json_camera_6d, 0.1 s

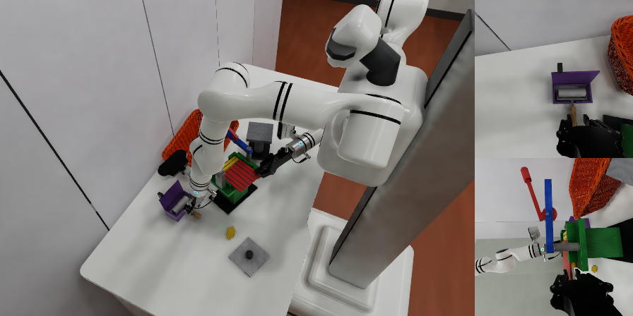R 66 48 972, -79 49 -36, 3 62 78, 22. L -139 161 994, -19 53 83, 55 -64 53, 31. Camera 912, 0 -64 -77
{"right": {"position": [0.066, 0.048, 0.972], "rotation": [-0.607, -0.611, 0.509, 0.025, 0.625, 0.780], "gripper": 0.022}, "left": {"position": [-0.139, 0.161, 0.994], "rotation": [-0.814, -0.557, 0.165, 0.548, -0.643, 0.535], "gripper": 0.031}}

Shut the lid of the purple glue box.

{"right": {"position": [0.066, 0.048, 0.972], "rotation": [-0.607, -0.611, 0.509, 0.023, 0.626, 0.779], "gripper": 0.022}, "left": {"position": [-0.164, 0.117, 0.978], "rotation": [-0.782, -0.621, 0.048, 0.543, -0.642, 0.541], "gripper": 0.000}}
